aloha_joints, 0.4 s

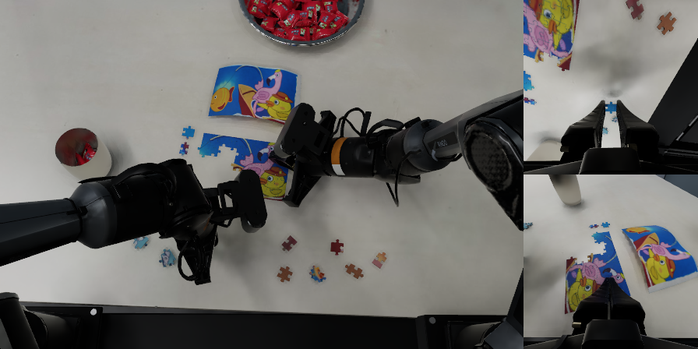R joints 26 119 -40 -55 -38 18, 294 -26 13, 27 67 -69, 92 -38 -1, 0. L joints -54 92 -45 6 47 15, 154 90 37, -2 2 -100, -98 -22 1, 19. Camera -1 -4 704, 36 1 -93, 2 -100 0
[-0.934, 1.605, -0.778, 0.103, 0.813, 0.264, 0.19, 0.462, 2.079, -0.702, -0.968, -0.661, 0.311, 0.00]

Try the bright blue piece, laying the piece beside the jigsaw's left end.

[-0.668, 1.766, -1.034, 0.100, 0.939, -0.403, 0.00, 0.462, 2.078, -0.697, -0.969, -0.641, 0.315, 0.00]
